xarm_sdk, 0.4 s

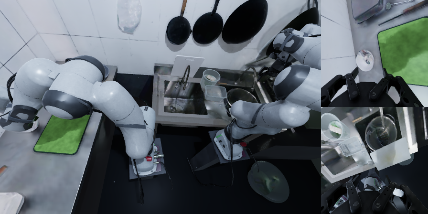R 241 -538 667, -14 10 -98, -58 -82 0, 85. L 249 973 515, 24 31 -92, -36 -85 -38, 85. Camera -259 311 1274, 53 -16 -83, -17 -98 8
right.set_servo_cartesian([241.4, -537.6, 667.3, 179.8, 10.1, -35.4])
right.set_gripper_position(814)
left.set_servo_cartesian([248.9, 972.7, 514.7, -157.6, -5.1, -25.1])
left.set_gripper_position(815)

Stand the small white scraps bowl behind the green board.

right.set_servo_cartesian([241.4, -537.7, 667.4, 179.8, 10.0, -35.4])
right.set_gripper_position(812)
left.set_servo_cartesian([243.5, 963.6, 516.6, -158.7, -4.9, -24.2])
left.set_gripper_position(807)
